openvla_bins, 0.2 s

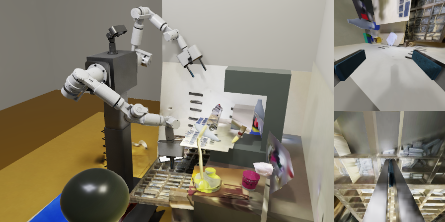R 35 362 1849, 8 96 26, 94 2 -35, 0. L 226 -274 2073, 52 85 8, -77 42 47, 94. Camera 742, 0 -94 -34

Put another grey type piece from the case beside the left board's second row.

128 128 129 128 128 128 0 128 128 128 128 128 128 255
